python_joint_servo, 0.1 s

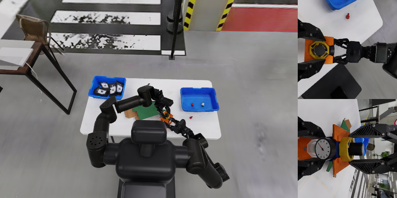R joints 19 -36 13 -100 -18 -7 30, 380 -132 73, 61 73 -31, 77 -64 0, 44. L joints -66 12 -76 -84 4 28 -76, 378 -135 163, -31 -40 -86, -80 60 1, 47. Camera -150 -28 1323, 50 3 -86, 5 -100 -1
right.servo_j([0.323, -0.626, 0.234, -1.742, -0.310, -0.123, 0.525])
right.gripper.move(0.044)
left.servo_j([-1.153, 0.204, -1.331, -1.465, 0.072, 0.481, -1.329])
left.gripper.move(0.047)

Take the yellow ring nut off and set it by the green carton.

right.servo_j([0.323, -0.626, 0.234, -1.742, -0.310, -0.122, 0.525])
right.gripper.move(0.000)
left.servo_j([-1.107, 0.244, -1.295, -1.612, 0.075, 0.716, -1.237])
left.gripper.move(0.004)
